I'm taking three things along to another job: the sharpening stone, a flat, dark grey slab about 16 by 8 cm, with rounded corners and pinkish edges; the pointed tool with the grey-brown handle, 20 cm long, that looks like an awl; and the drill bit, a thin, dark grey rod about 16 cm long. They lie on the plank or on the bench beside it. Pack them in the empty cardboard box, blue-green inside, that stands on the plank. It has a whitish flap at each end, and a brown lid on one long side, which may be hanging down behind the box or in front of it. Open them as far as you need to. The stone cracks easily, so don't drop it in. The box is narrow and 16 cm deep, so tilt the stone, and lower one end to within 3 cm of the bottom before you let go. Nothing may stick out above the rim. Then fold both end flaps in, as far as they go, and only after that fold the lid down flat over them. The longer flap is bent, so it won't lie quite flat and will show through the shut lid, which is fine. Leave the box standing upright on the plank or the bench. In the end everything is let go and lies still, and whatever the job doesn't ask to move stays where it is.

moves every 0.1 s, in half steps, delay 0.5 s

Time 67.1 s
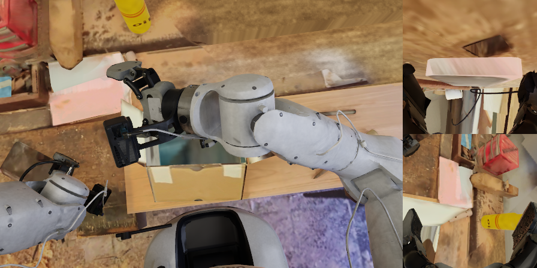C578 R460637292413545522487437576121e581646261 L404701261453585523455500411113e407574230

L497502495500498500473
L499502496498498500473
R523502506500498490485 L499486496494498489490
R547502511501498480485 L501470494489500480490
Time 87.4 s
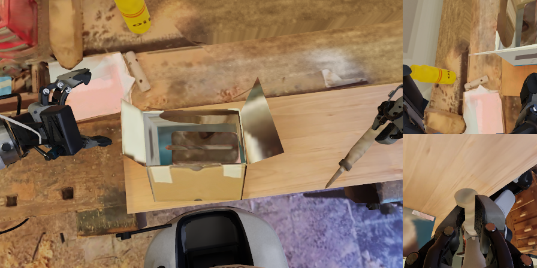C578 R592667284486599492571505430012e612559227 L456637291578542546516558420119e380594189

R410432496516452504490
R410434494516452504490
R410440494514452504490
R412444496516454504490e493498507
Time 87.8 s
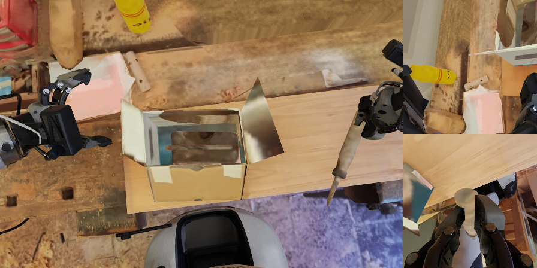C578 R574650284484599496591513460012e606552221 L456637291578542546516558420119e380594189

R409448498516454504490e496502514
R406452495513452508490
R410458496515452506490
R412462496516454504490
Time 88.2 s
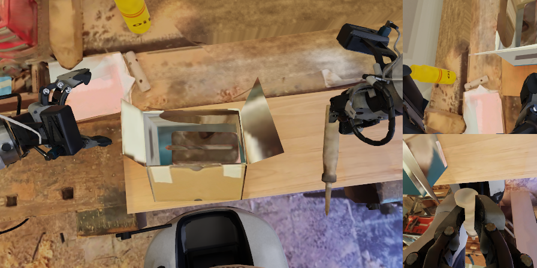C578 R553635283480598501598520500012e601548218 L456637291578542546516558420119e380594189

R412468494515454506490
R412472494515454506490e480506535
R412476494513454506490e479510541
R410480494513452506490
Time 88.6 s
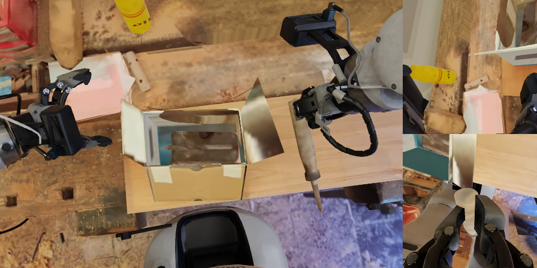C578 R534625282475597504591522535012e598548221 L456637291578542546516558420119e380594189

R414488495515454506490
R416490493515456506490
R420498494515456506490e471514542
R420504496515454508490e472520548
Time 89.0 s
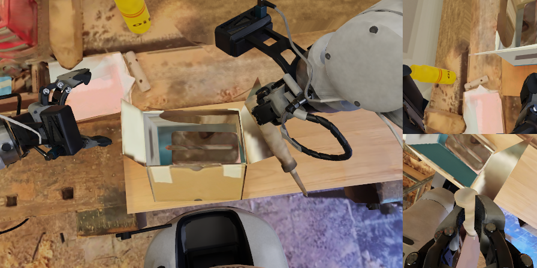C578 R518619281469595505575521562012e594548225 L456637291578542546516558420119e380594189

R424512492513454508490
R430520493515456506490
R444528493515460506490
R455534493513464506490e486524536
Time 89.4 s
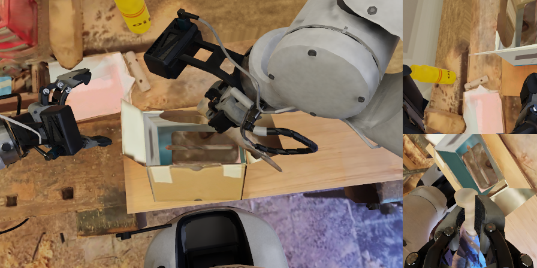C578 R499616280462592505545514588012e586549233 L456637291578542546516558420119e380594189

R473532494509474505490e495524532
R483530491503480505490
R494516497502490502490
R498508498
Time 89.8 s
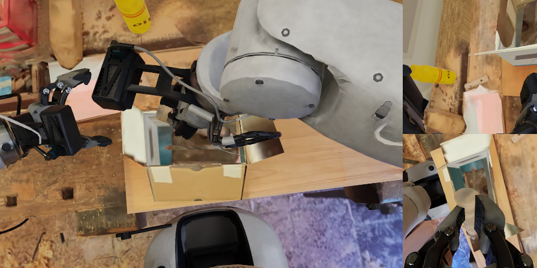C578 R485620279455589502513505599012e581553240 L456637291578542546516558420119e380594189

hold
hold
hold
hold
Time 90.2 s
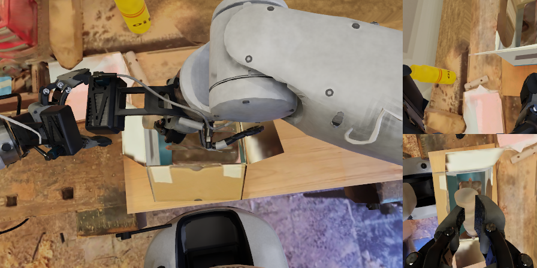C578 R481625279452588499499500600012e580556245 L456637291578542546516558420119e380594189

R512528504501500504490
R523556510503500509490
R530596505
R524620500
R523630493e516560553
R523626493e518570555
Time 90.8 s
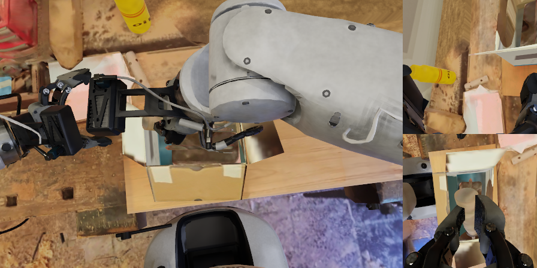C578 R481626279451587500498499600012e580556245 L456637291578542546516558420119e380594189

R514594490
R513568492
R508532499498500500525
R505512497498500498525
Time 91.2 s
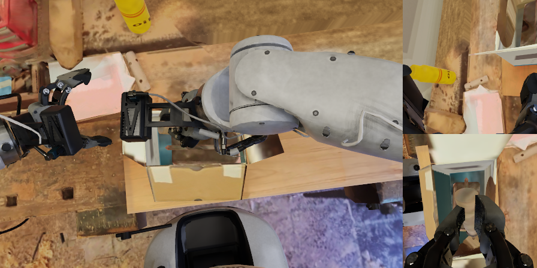C578 R485645281449586502499497600012e584562250 L456637291578542546516558420119e380594189

R500502500500500498520
hold
hold
hold
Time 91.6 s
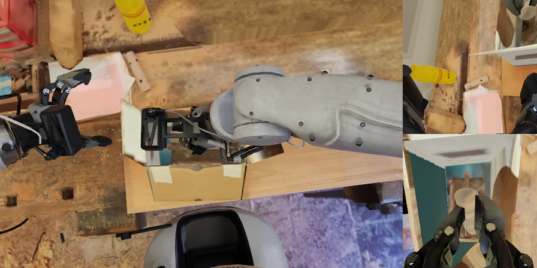C578 R488663280449586500498499600016e586571257 L456637291578542546516558420119e380594189

hold
hold
hold
hold
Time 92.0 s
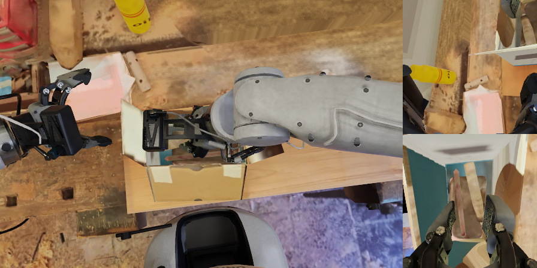C578 R488663280450586500498499600036e586571257 L456637291578542546516558420119e380594189

hold
R500476500
R500454500
R497440504
R499440504
R500444516517506511517e535492481
R500446526532514517517e548494477
R507448521536514518527
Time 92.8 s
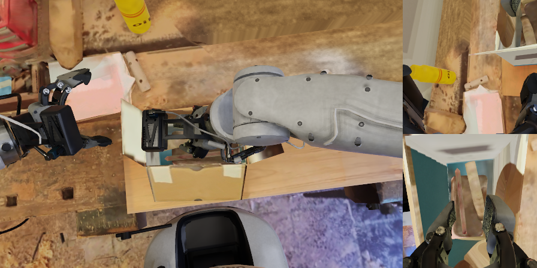C578 R488659279450587499498500600036e587570256 L456637291578542546516558420119e380594189

R511446522540512518519
R522446528541510521527
R534450530541508521519e565514472
R553452535540504518527e580530468
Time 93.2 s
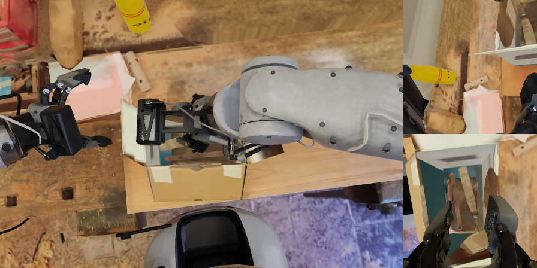C578 R488649282447584509503491600047e591567252 L456637291578542546516558420119e380594189

R563456536540500518519
R588464544538494518528
R607474541534486513519
R621488543527482510511e617624421
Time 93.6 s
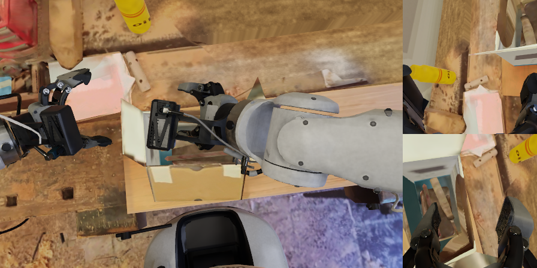C578 R492636291437565542517459590085e604567245 L456637291578542546516558420119e380594189

R622500537519478509500e599642420
R626516536511476510500
R623528527507472505500
R608550511499468508500
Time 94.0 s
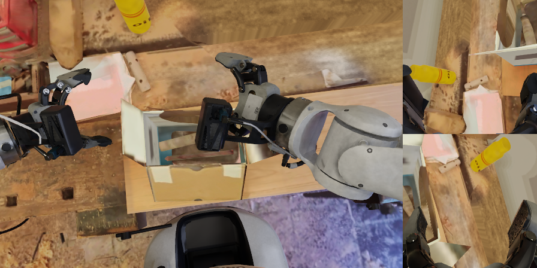C578 R506629298428546553517439577114e620576236 L456637291578542546516558420119e380594189

R590570492492464511500
R535582471483474516500
R486578457479486517500
R465560454484492514500e496512514
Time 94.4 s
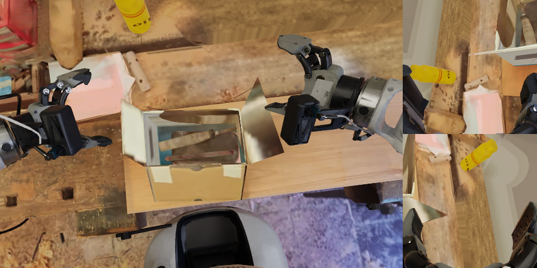C578 R529630303416536541504429570120e637599222 L456637291578542546516558420119e380594189

R465540462488498510500e499516508
R479518479493498507500
R492508489
R498502498
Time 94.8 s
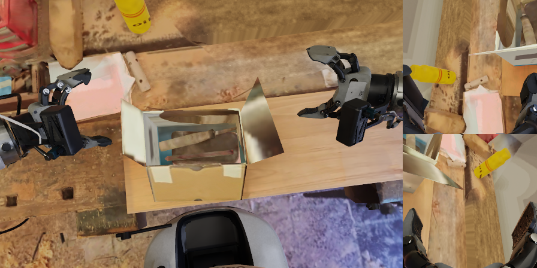C578 R541642300406528520496432573120e639606220 L456637291578542546516558420119e380594189

hold
hold
hold
R469494491498480500500 L532504501500520498500
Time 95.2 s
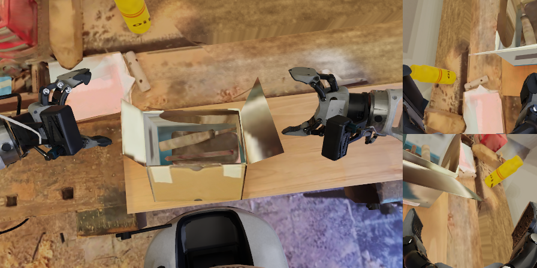C578 R536648295404523516497437578120e638606223 L456637291578542546516558420119e380593190

R437486486498460500500 L564506504502540498500
R440472493500472490500 L568502508496526510500
R458464498501494482500 L561494511493506517500
R456456495502500484500e493480505 L564494506496502516500
R447458492502498486500e486478514 L564504504496502514500e520486540
R439474490502496486500 L556518503496502514500e518494541
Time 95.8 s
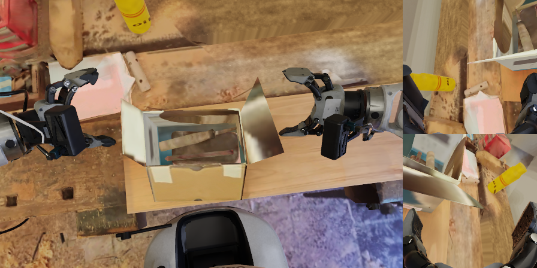C578 R530646293403523502487438577120e635601228 L463637291585540535505559420119e382589195

R435486488502496486500 L553528500496502512500
R439500489502498488500 L542536501496502512500
R443510489502498488500e468486534 L533538499494502511500
R449522488500498488500e468492534 L520532501495502509500
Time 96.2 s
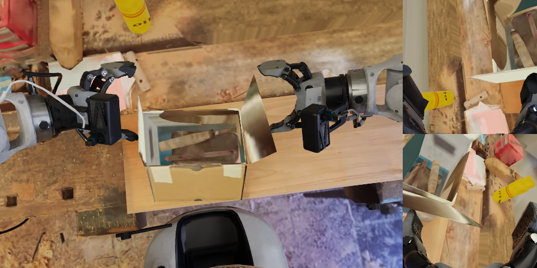C578 R522641293406534500479440577120e630594235 L474638293581550531498556417119e386583206

R453528487500498488500 L512526502497500508500
R467528491500498490500 L506520503
R477524492499498494500 L502516500
R488518496 L500510498
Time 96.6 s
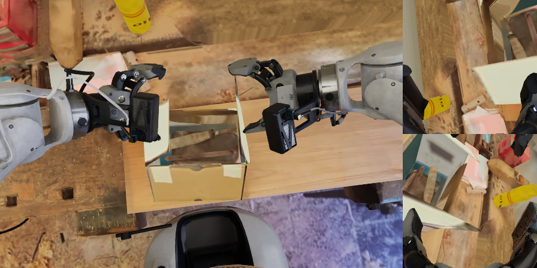C578 R510639292409542500473442577120e624588242 L483644294576558529492553415119e390581214

R494514497 L500504500
R498508500 L500494500
R498506500 L500486500
R500498498 L498488500e495506495
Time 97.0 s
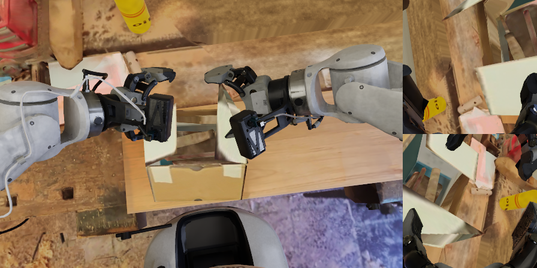C578 R502644290413549499468444577120e618586247 L485648294574562528490551415119e393580218

R500490498 L500494502e494508497
R500490498
R498492498
R500498498
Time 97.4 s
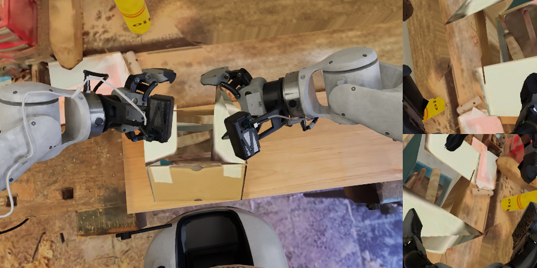C578 R501645290413549499468445577121e617586248 L485648294573562528490550414119e393580218

hold
hold
R500472498 L498474500
R500446498 L498448500
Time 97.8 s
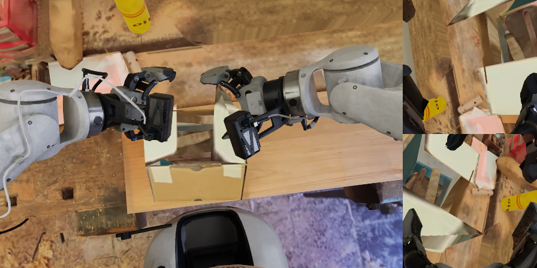C578 R501645290413550499468445577121e617585248 L485647294574562528490551414119e392581217

R536436518508496501500 L463440488511504483500
R572442533512494502500 L423448472517506470500
R598460548506500503500e551538461 L403500459514498462500
R607476543502500502500e548546465 L408538453513494457500e451596399
R611486540497504504500 L421576447508492459500e468586416
R612492536496506501500 L433586449508488459500
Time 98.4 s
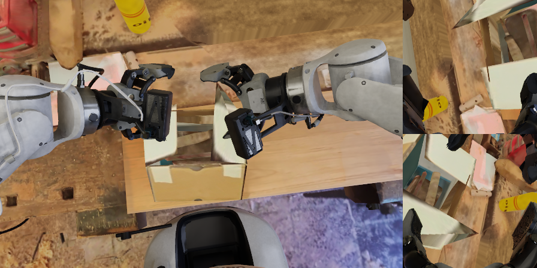C578 R503637289414550497464444575121e619585245 L483639293577558528490554417119e389583211

R603496530498506502500 L452600446504486460500
R593498527498508500500 L462612444502484464500
R572500519498508500500 L490606446499484469500
R552498516 L512596449496486473500
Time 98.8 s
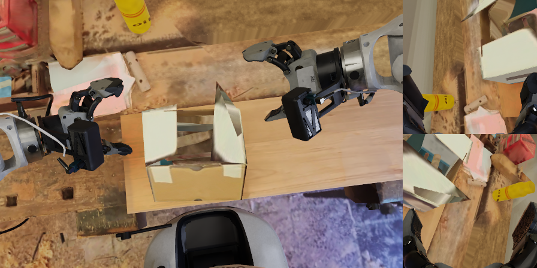C578 R524631297413550496464443573121e627590238 L464643284589530535508565424119e380596195

R527500508 L527566458495492481500
R509500505 L529546468494494489500e505532519
Re496482497 L521518485497496493500e501520504
Re496482497 L509506493
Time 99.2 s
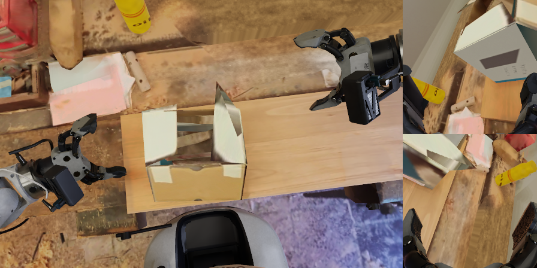C578 R541631301414550498466444576121e632594233 L457659276589505545531564430119e379605191

hold
hold
hold
hold
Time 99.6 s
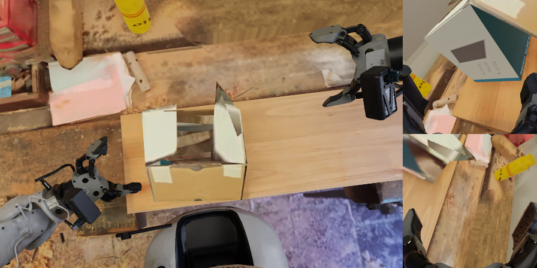C578 R546631302413549499467444576121e633595231 L461671269586496551544558431119e380610197

hold
hold
hold
hold
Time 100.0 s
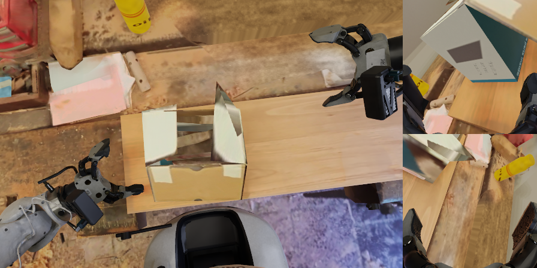C578 R546631302413550499467444576121e633594231 L462671269586495551544558431119e380611197

L539498496
L578496492502502498500
L566488480
L532488477
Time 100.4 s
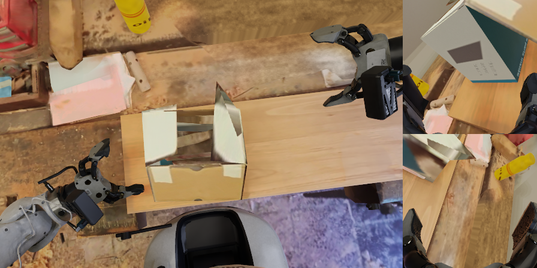C578 R546631302413550499467444576121e633594231 L462671269586495551544558431119e380611197

L511468457498504502500
L506448432498510502500
L507424455500518502500
L512412486499524504500
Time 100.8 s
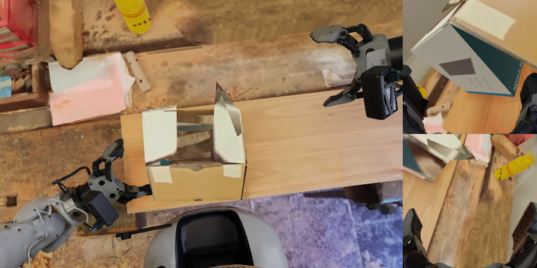C578 R546631302413550499467444576121e633594231 L472670267586494550544558431119e380611198

L512404500503526507500
L512408498503528507500
L508410511503516507500
L502410525501504508500
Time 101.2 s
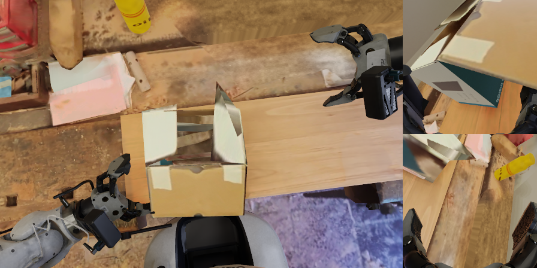C578 R546631302413550499467444576121e633594231 L474663258589496545539557427119e379609191

L501404535500500512500
L501396543502500512500
L503420559502500510500
L504448576502500512500
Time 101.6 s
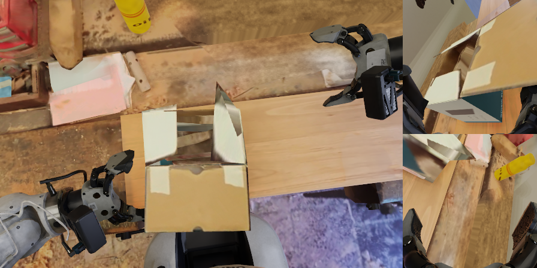C578 R546631302413550499467444576121e633594231 L477643256596501527521557420119e378605181

L502476589500500514500
L501488595500500512500e511494589
L499512597498500512500e515508587
L499528595496500510500
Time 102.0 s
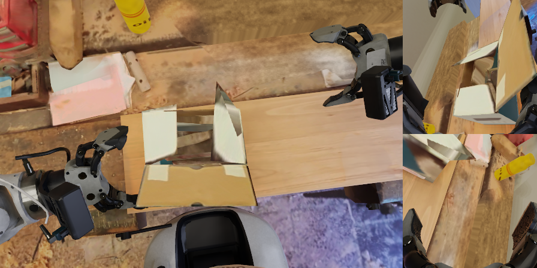C578 R546631302413550499467444576121e633594231 L477627264596509527518556419119e378603180

L501550585496500512500
L500560577498500512500
L501580561496500512500
L501592549494498511500
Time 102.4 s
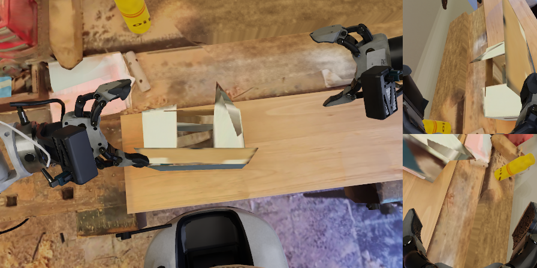C578 R546631302413550499467444576121e633594231 L478623284595518526512557419119e381599198

L500574526495498509500
L498548512e506524513
L497526506e501520504
L498516502
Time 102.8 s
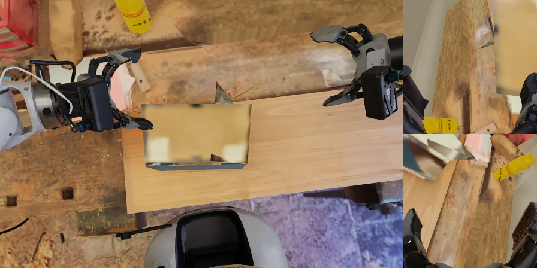C578 R546631302413550499467444576121e633594231 L479634300593526525507557418119e385601213

L500506500
L500502502
L500494502
L498486500
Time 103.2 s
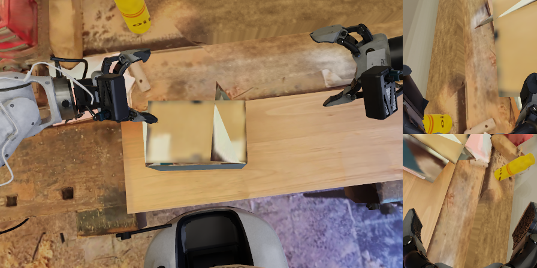C578 R546631302413550499467444576121e633594231 L479645303592530525505555417119e388604218

L498488500
L498494502
hold
hold
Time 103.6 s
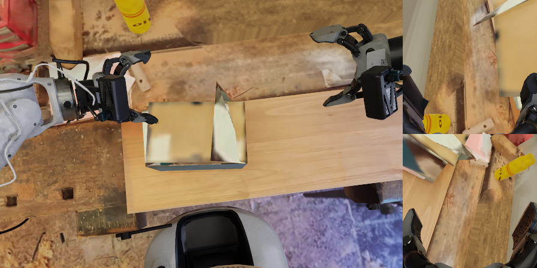C578 R546631302413550499467444576121e633594231 L479646303592530526505555416119e388605218

L494472501
L488446500
L471422502
L457414501
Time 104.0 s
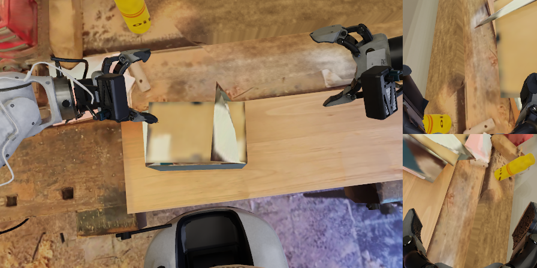C578 R546631302413550499467444576121e633594231 L479645303592530525505555417119e387604217

L453430505
L457450505
L469476503
L479484503
L490494500
